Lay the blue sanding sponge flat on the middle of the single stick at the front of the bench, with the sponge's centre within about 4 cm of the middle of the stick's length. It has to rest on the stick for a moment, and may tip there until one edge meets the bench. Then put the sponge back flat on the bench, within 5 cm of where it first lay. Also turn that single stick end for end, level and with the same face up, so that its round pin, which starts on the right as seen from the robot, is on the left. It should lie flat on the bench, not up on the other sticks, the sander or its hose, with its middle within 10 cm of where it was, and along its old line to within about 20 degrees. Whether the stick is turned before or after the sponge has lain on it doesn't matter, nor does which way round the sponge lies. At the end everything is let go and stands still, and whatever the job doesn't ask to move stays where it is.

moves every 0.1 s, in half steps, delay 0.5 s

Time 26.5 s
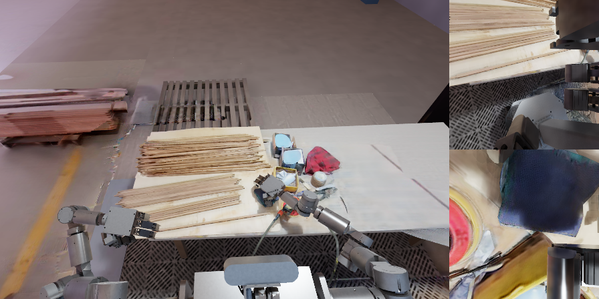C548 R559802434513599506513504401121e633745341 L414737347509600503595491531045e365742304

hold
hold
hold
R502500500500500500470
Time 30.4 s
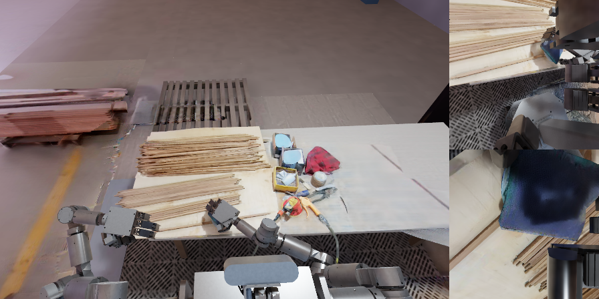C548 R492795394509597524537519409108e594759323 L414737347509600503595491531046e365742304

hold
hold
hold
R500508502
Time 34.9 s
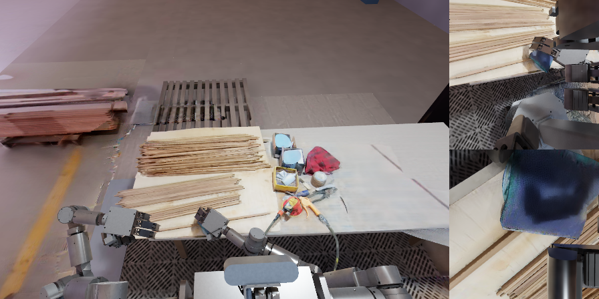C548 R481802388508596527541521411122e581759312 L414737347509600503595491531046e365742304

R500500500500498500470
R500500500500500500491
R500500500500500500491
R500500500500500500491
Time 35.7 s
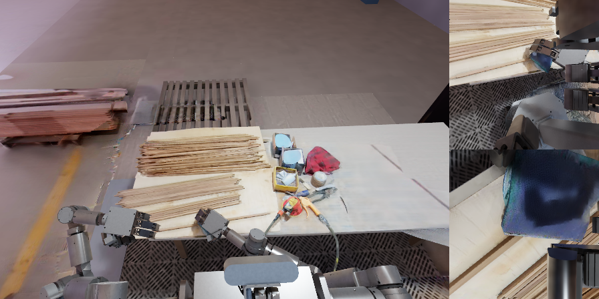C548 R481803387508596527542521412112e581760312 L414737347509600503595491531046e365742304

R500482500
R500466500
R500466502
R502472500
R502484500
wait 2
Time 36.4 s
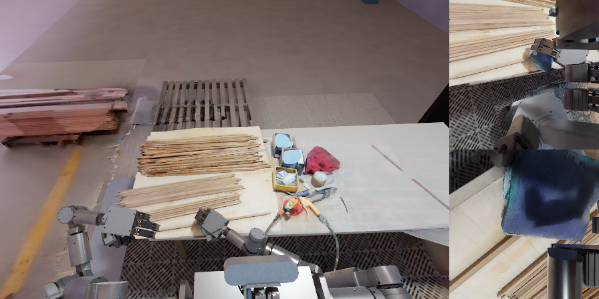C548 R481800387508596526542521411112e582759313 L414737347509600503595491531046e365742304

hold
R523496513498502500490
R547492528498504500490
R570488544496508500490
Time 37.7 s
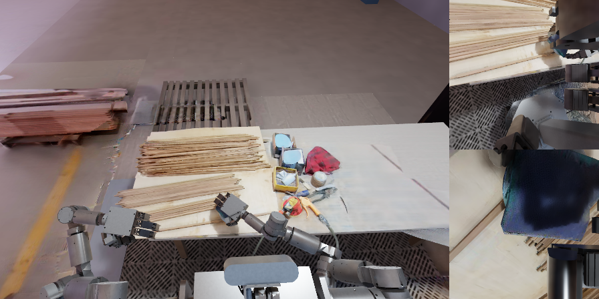C548 R507791403510598520533515407113e606757331 L414737347509600503595491531046e365742304

R585514552494512500490
R586516550494512500490
R582514548494510500490e543464522
R580516548494510500490e539458524
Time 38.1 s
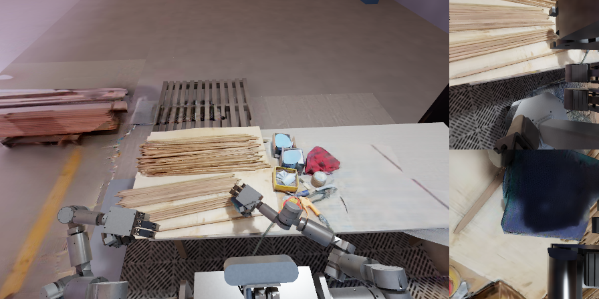C548 R527791415512598514525511404113e619753336 L414737347509600503595491531046e365742304

R560524539498506498490
R541534524498504498490
R521532511
R508530504
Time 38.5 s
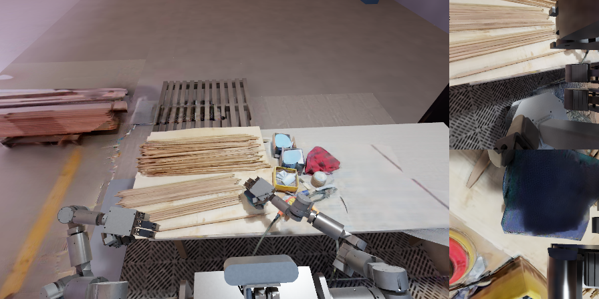C548 R545794426512599508517506402113e629749339 L414737347509600503595491531046e365742304

R502522502
R500516500
R498508498
hold
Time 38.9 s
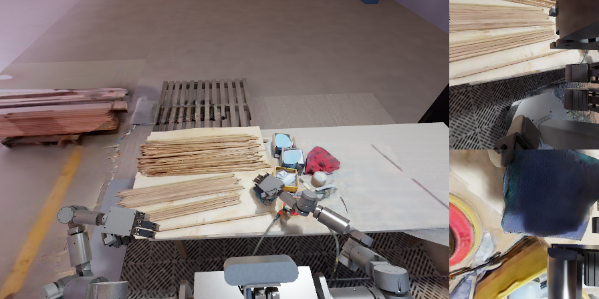C548 R557799433514599505512504401113e633745342 L414737347509600503595491531046e365742304

hold
hold
R500500500500500500522
R500500500500500500522
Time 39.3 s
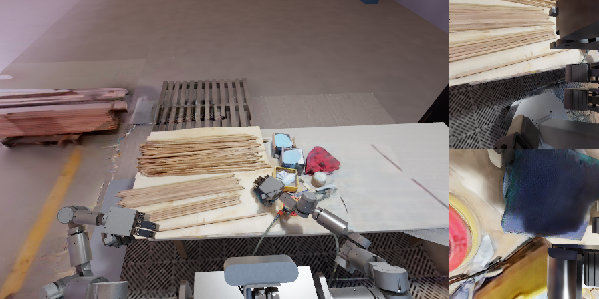C548 R558803434513599505512503401113e631747340 L414737347509600503595491531046e365742304

R502500500500500500517
hold
hold
hold
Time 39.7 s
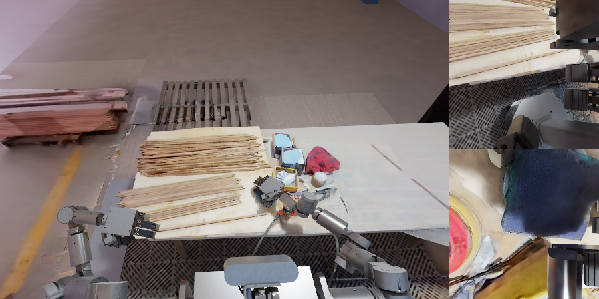C548 R558803433513599505512503401113e631747340 L414737347509600503595491531046e365742304

hold
hold
R500480500
R500460500
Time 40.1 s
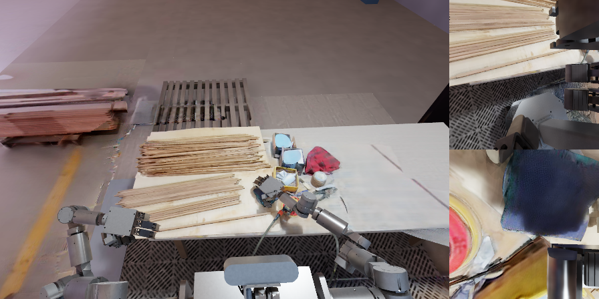C548 R558803433513599505512503401121e631746340 L414737347509600503595491531046e365742304

R500434502
R502414502
R517406485504498504500
R532408470508496506500
R546422456512494509500e591468477
R557434443513494513500e598482455
R561446447513494511500
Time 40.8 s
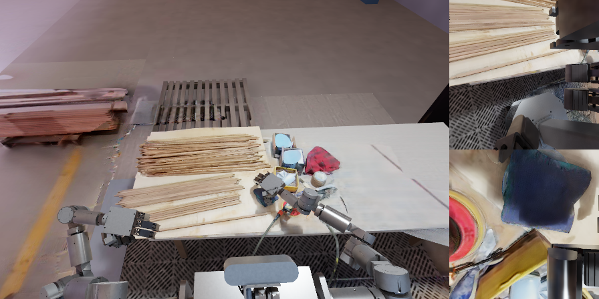C548 R557793433513599504512503401122e637741343 L414737347509600503595491531046e365742304

R553454451511494511500
R538468462510496507500
R527480473506496504500
R513490487
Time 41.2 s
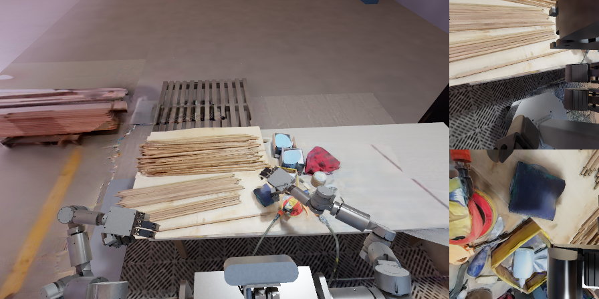C548 R564773425505599512515511402122e652733341 L414737347509600503595491531046e365742304

R504498496
hold
hold
hold
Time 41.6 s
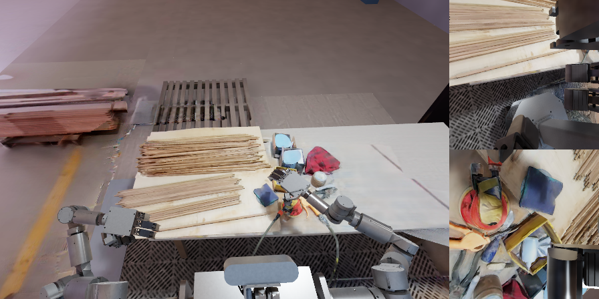C548 R573764416498598520518520404122e666734331 L414737347509600503595491531046e365742304

hold
hold
hold
hold
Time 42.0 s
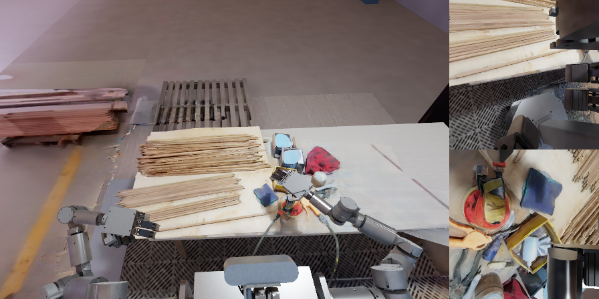C548 R574763415497598520518520404122e668733329 L414737347509600503595491531046e365742304

hold
hold
hold
hold
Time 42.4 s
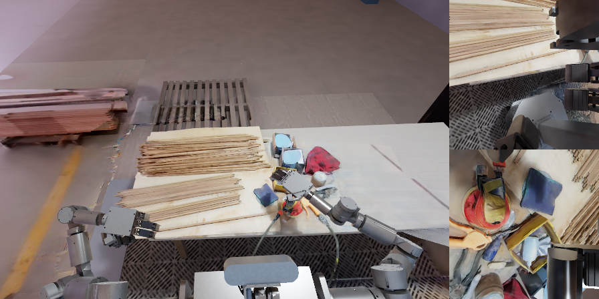C548 R574763415497598520518520404122e668733329 L414737347509600503595491531046e365742304

hold
hold
hold
hold
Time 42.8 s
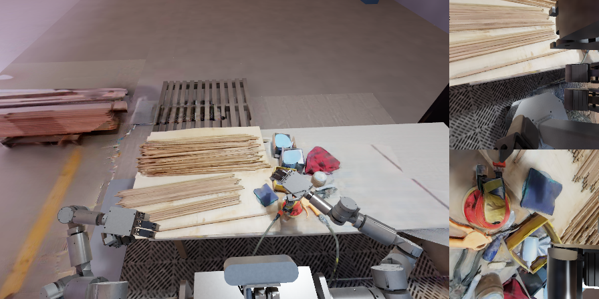C548 R574763415497598520518520404122e668733329 L414737347509600503595491531046e365742304

done
